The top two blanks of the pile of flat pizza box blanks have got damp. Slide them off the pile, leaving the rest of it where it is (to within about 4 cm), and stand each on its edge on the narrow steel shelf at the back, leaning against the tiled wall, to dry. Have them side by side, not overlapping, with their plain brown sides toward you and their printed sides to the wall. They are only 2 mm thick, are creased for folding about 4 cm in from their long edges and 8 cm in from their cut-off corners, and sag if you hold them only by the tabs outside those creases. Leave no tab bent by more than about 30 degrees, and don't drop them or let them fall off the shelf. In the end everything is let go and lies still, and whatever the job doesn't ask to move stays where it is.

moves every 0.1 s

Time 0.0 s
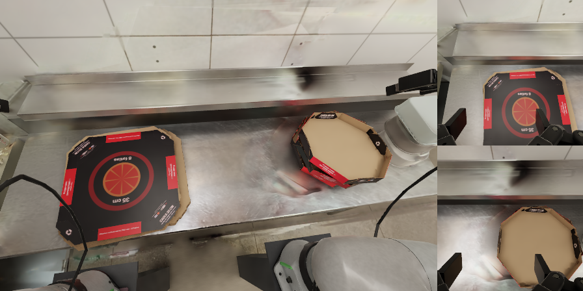C562 R617588335491588547599504512088e582529191 L399585306494587549599500513089e437541158

R491502499499499502500 L497507500499500500492
R482504498498499504500 L495514500497500499492
R459510496495497509500 L488531501494499498486
R438515494492495513500 L481545503491499498493
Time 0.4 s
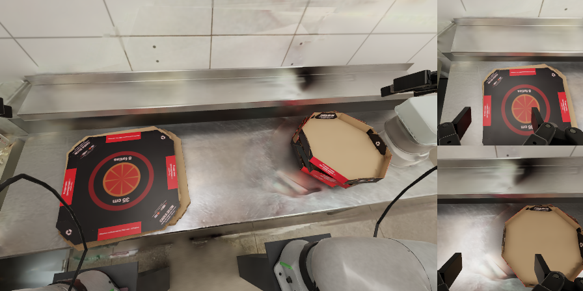C562 R612590335487589544599508513088e583529191 L399590305495588546599499514076e436540160

R420521493490494517500 L475558505489499498486
R413525491489494519500 L472565506487500498492
R411531490489494520500 L470568507487500497486
R413535490488493520500 L469569508486500497492
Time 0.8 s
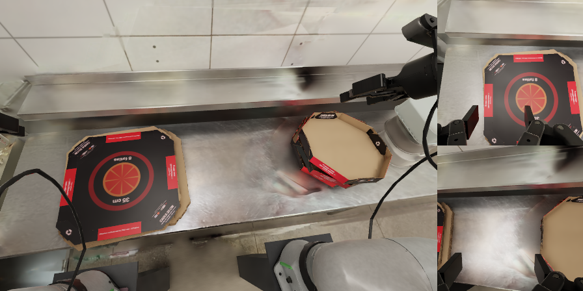C562 R587598333469589534595527518088e588529193 L392608305497593536599497515060e434530170

R416541490488493521500 L469569508486500497486
R418544491487494521500 L469569508486500498492
R423548493488494521500 L468569508486500498486
R426552496488495520500 L467568508485500498492
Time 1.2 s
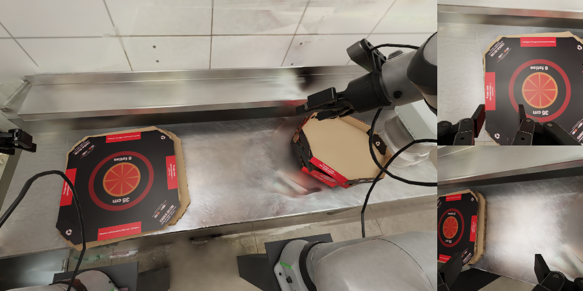C562 R563611330449584519586548519088e595525201 L386628305501597523598495517043e428519189

R430556498489494520500 L465568509485500498486
R433560499489494520500 L465568510485500498493
R437565500489494519500 L467569512486500498492
R441569501489494518500 L470569513487500497500
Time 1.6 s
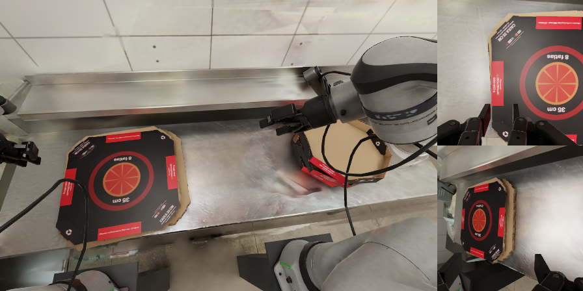C562 R540627327429570506570569517088e600519222 L377648305503600509598496519031e420514213

R446574503489493517500 L475567514490501498500
R451577507490493515500 L479564514493501498500
R458577512491493513500 L483561512496501499500
R474562517495494507500 L487542510
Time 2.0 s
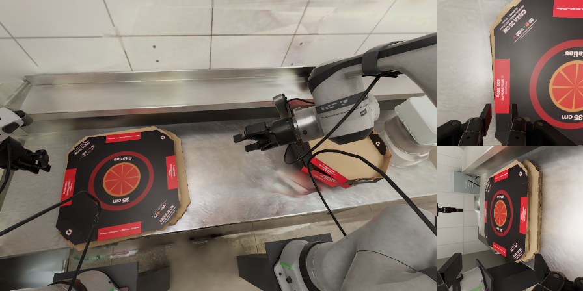C562 R523645324416553494553584510088e585515254 L372666306505600502598495520030e414515236

R475570517495493507500 L489540509
R474578514495493508487 L490540510
R469586512494493511487 L490546510
R472594509495494508485 L491550509
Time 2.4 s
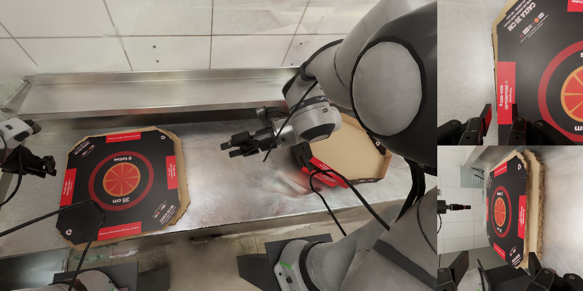C562 R515663326412545487544589508075e555528279 L370677307505600502598495520030e411520250

R476596508496496506495 L490553508
R482577508498497504500 L491544508
R486556508499498503500 L491535508
R491529510501499503500 L493521509
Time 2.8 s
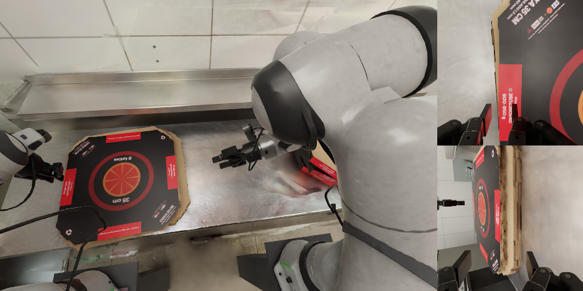C562 R510686325411543482543590506070e542548296 L368688307505600500598495519030e407526261

R494510511501501503500 L495511509
R496499510502501503500 L497504508
R497495508502502503500 L498501507
R498495506501502503500 L499500506
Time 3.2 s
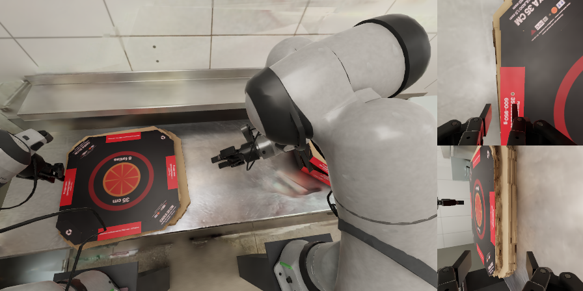C562 R509689327412543482542590507070e540551298 L367691307505600500598495519030e405528263

R498495505501502503500 L499500506
R498496504 L500500505
R498497503 L500501503
R498498501
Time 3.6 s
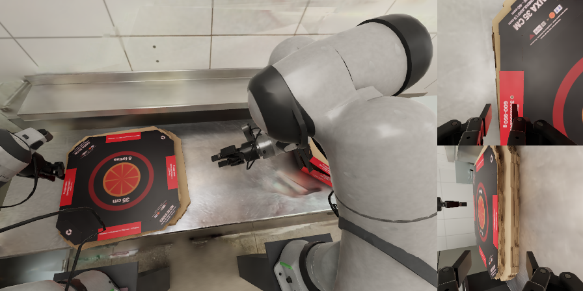C562 R509688328410541484540591507070e541551299 L367691309505600501598495519030e405528263

hold
hold
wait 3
L500502498
L500504497
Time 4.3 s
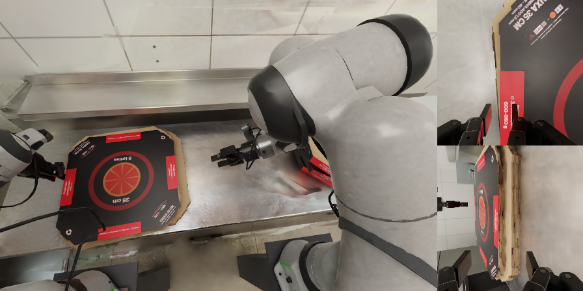C562 R508688328410541484540591507070e541551299 L367691309505600502598495519030e405529264

L501505496
L501507494
L501508493
L501507493
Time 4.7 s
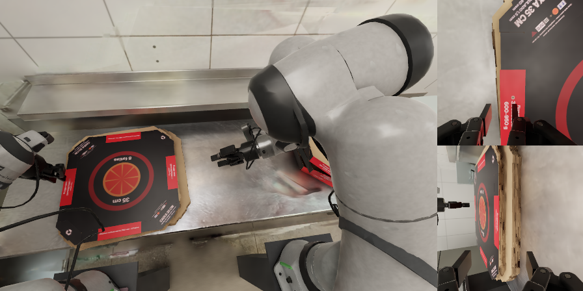C562 R508688328410540484540591507070e541551299 L367693308505600502598495519030e404530265

L502507493
L502507494
L502506495
L502507495
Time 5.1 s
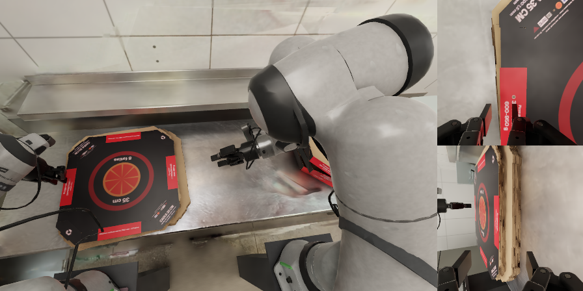C562 R508688328410540484540591507070e541551299 L367696307505600502598495519030e402531266

L502508496
L501507497
L501508498
L500509499
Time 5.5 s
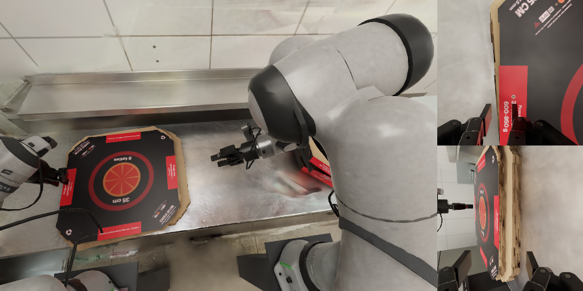C562 R508688328410540484540591507070e541551299 L368698306505600501598495519030e401532267

L500507500
L500506500
L500506500
L500506501
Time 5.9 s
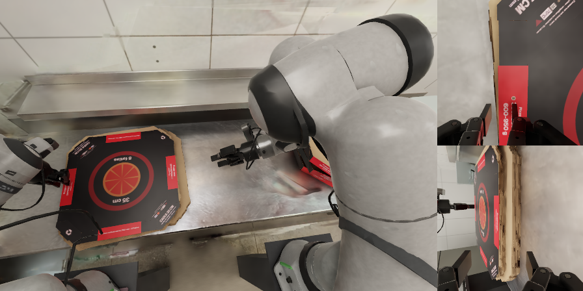C562 R508688328410540484540591507070e541551299 L368700306505600501598495519030e400534268

L500506500
L499507500
L499507500
L499507500
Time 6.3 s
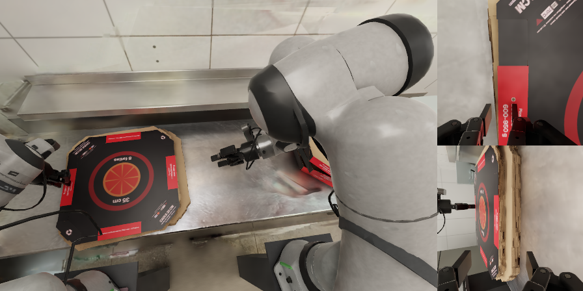C562 R508688328410540484540591507070e541551299 L368701306505600502598495519030e399535269

L500500500
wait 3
R500502500 L501497500
R499504500 L502495500
R498507499 L502493501500500499500
R496509499500500501500 L503490501
R495512499 L503493501
R494514499 L504495500
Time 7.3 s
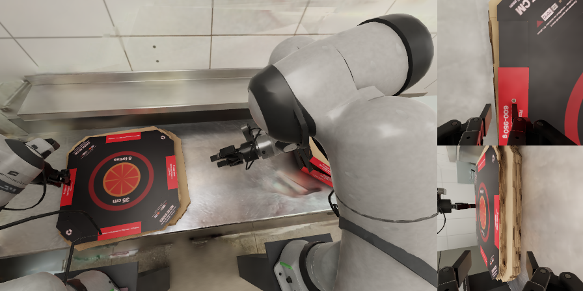C562 R508688327410540484540592506070e541551299 L368701306505600502598495519030e399535269

R493517499 L504496499
R493518500500499502500 L504497499
R493519501 L504497499
R493520503 L504497499
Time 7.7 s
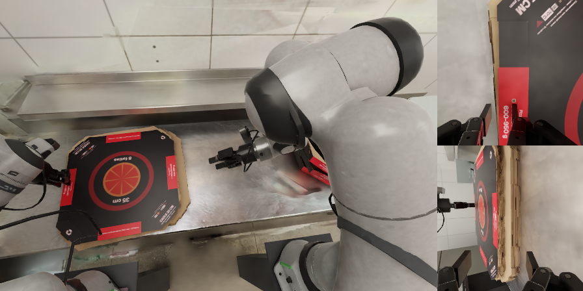C562 R506690326410540483539592506070e540553299 L368701306505600502598495519030e399535269

R494519504 L505497499
R494519505501500503500 L506497499
R496517505501500503500 L511497500
R497516505501500503500 L515497500
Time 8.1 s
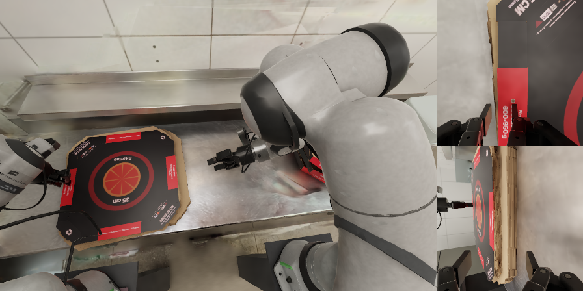C562 R505693326410540483539592506070e539555300 L368701306505600502598495519030e399535269

R498515505 L518496500
R498514506501500503500 L520496499
R498513506501500503500 L521496499
R498512505501500503500 L521496498
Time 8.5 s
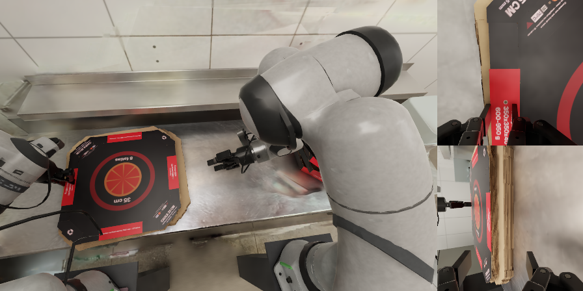C562 R505695326410540482539592506070e539557301 L372701308506600502598494517030e400535269

R498510505501501503500 L521495498
R498509505500501503500 L521495497
R498508504500501503500 L523494498
R498508504500500503500 L525494498
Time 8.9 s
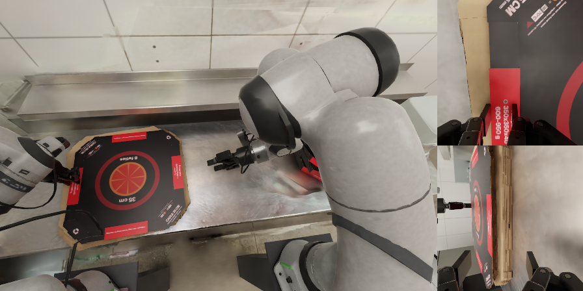C562 R505696326410540483539592506070e539558302 L377701308507600502598493517030e402534269

R498507504 L532494499
R499505503 L538495500
R499502501 L542495500
L544496500
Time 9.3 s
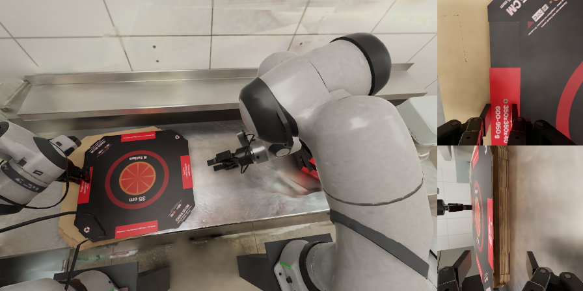C562 R505698327409538483538592506070e540561304 L385701309507600502598493517030e405533270

R499498499 L544496500
R499497500 L543496500
R499497500 L536497499
R499498500 L529497498
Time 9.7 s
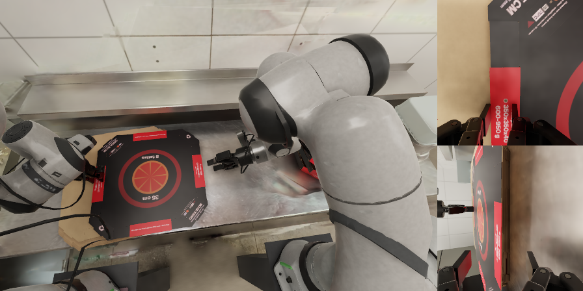C562 R504698327409537483537593506070e540561304 L398701311507600502598493517030e411533271

R500498499 L517497496
R500498499 L509498495
R500498499 L505499495
R500498499 L503500495
R500498499 L503500495
R500498499 L503500495
R500498499 L503500495
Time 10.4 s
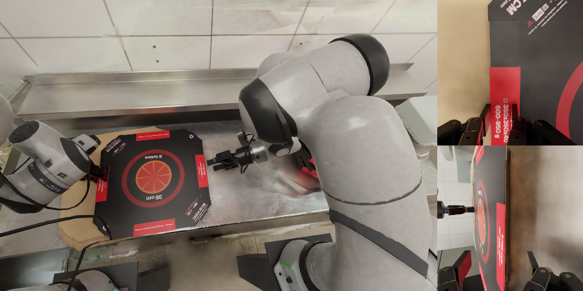C562 R504698327409537483537593506070e540561304 L400701311506600502598493517030e412533272

R500498499 L503500495
R500498499 L503500495
R500499498 L502499496
R501499498 L502499497
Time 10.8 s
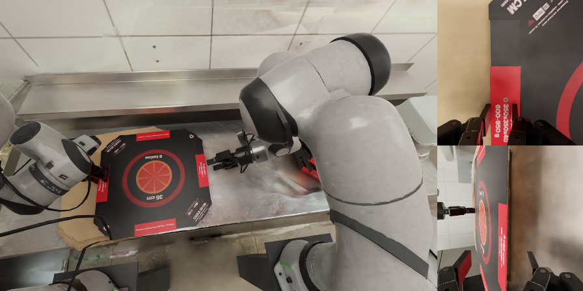C562 R504697327409537483537593506070e540561304 L401701310506600502598494518030e413533272

R501500498 L501499497
L501499498
L501499498
hold
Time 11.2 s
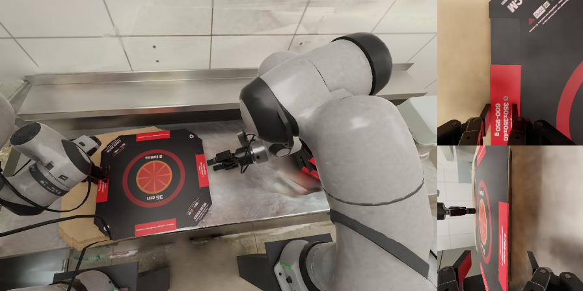C562 R504697327409537483537593506070e540560304 L401701310506600502598494519030e413533271

hold
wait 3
R494501498500500502500
R488501495499500505500
R479500493499500508500
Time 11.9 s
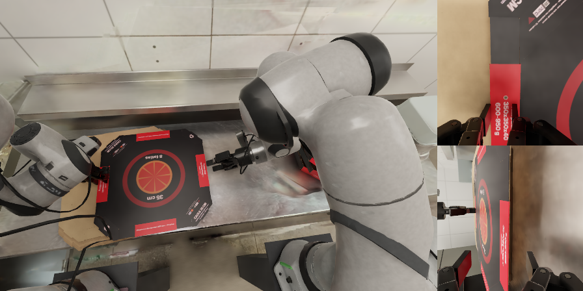C562 R503697326409536482536593506070e540561304 L401701309506600502598494519030e413533271

R472500493498501512500
R470501495498501514500
R471503497498501516500
R473505501499502514500
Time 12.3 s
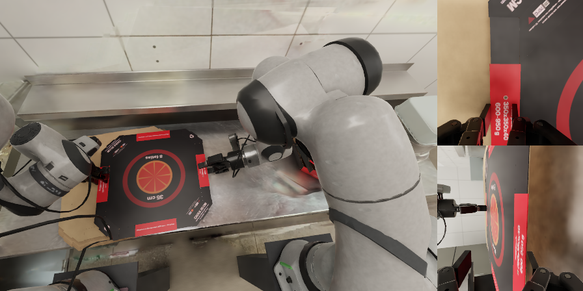C562 R494695322406527480527596503070e539563304 L401701309506600502598494519030e413533271

R474506503499502513500
R480506504500502510460
R486505505501502507460
R493502506501502506460
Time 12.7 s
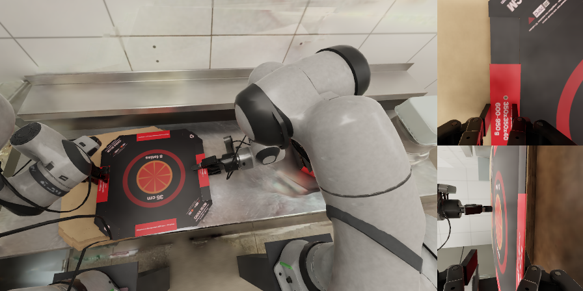C562 R489696321404521481521598502057e539566306 L402701309506600502598494519030e413533271

R496499507501502507460
R497497507500502507460
R497496507500502507463
R497496506500501507473
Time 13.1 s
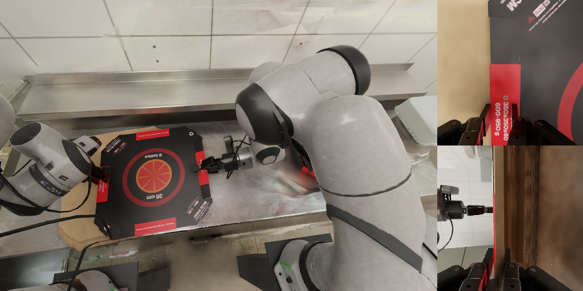C562 R488695322404520481520598502012e539566306 L401701310506600502598494519030e413532271

R497495505500501508483
R497495505500501508493
R498496504500501507500
R499498504500500506500 L498494500
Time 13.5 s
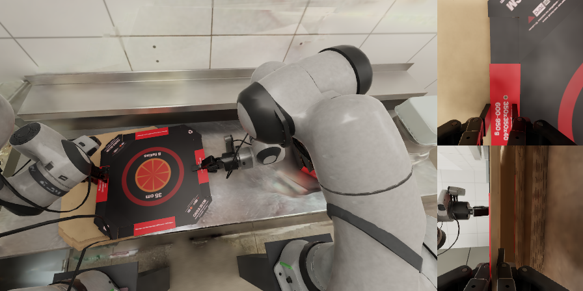C562 R488693322403516482516599502003e540566307 L401700310506600502598494519030e413532271

R500498504500500506500 L496487499
R502496504500500506498 L482482498
R505494504500500507498 L470478496
R512485505499500509498 L454480494
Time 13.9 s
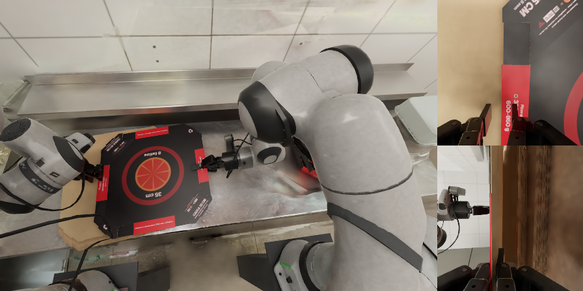C562 R488691323403514482514599501003e541566307 L396697310505600502598494520030e413530268

R519476505499500511498 L444484492
R525465506499501512498 L437488492
R529457506499502512498 L434491494499503499500
R527455505500504510498 L440493496499503499500
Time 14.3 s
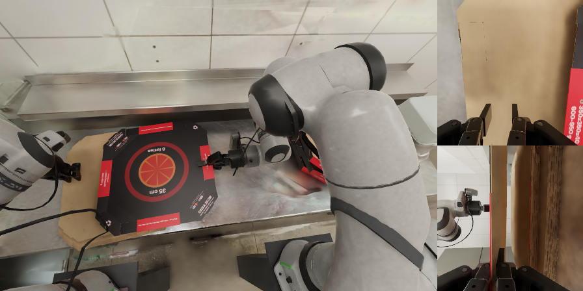C562 R494685324402507483507600499003e546565309 L378692308505600502598495521030e409528264

R524455503500504508498 L447495497499503499500
R516465500501503507498 L466498498499503499500
R509474497501501505498 L481501498499503499500
R505483497501500505498 L492504498499503499500
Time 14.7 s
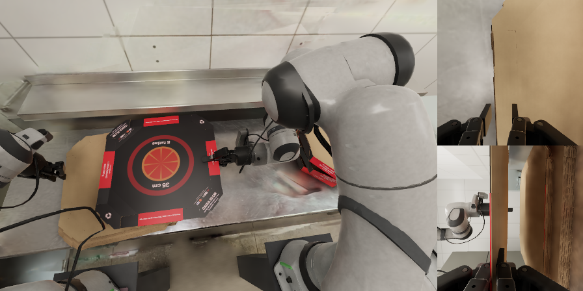C562 R498677325401504487504600499002e550560309 L369690309505600502598495521030e406528263

R503488496501500504498 L496505498499504499500
R503491497501500504498 L496505498499504499500
R503492498501500504498 L495505498499503499500
R503493499501500503498 L495505498
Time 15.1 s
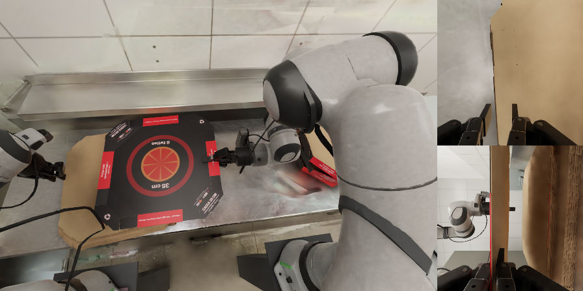C562 R498676324401502487502600499002e550559308 L368690308506600502598494519030e405528263

R503495501 L496505499
R502497501 L498504500
R501498501 L500503501
L501502501
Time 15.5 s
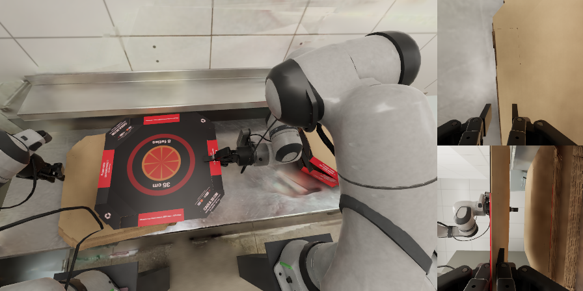C562 R499675325401501487501600500002e551559309 L367691308506600501598494519030e404529263

hold
hold
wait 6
R503493500495500499498 L500502501
R506484501491500499498 L500505502500498500500
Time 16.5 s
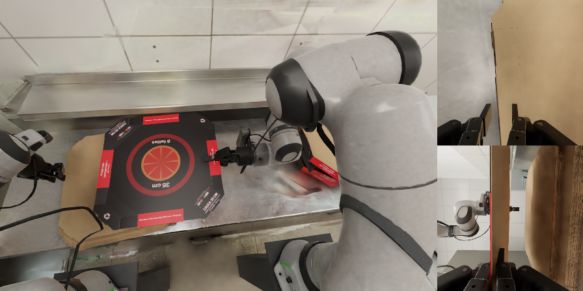C562 R499674324401500487500600499002e552558308 L367692308506600501598494518030e404529264

R514464503481500497498 L500512504500497500500
R521445505473500496498 L499519505500495500500
R524429511466501495498 L499522506501494501500
R523418515463501494498 L498523506501494501500
